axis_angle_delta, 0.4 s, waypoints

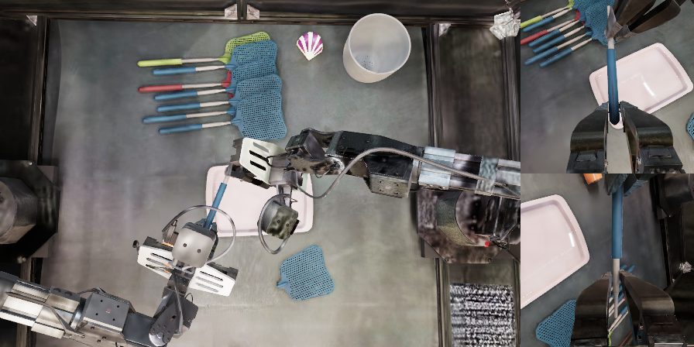R 69 12 161, -6 67 -74, 26 72 64, 7. L -24 56 157, 65 -27 -71, -36 -93 2, 11. Camera 0 -9 854, 10 -4 -99, 1 -100 4

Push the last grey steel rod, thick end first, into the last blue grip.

right position: -0.5 0.0 0.1; rotation: 0.42 -0.07 0.90 0.3; gripper: 0.0
left position: 0.0 0.1 -0.1; rotation: 0.77 -0.51 0.39 0.3; gripper: 2.6
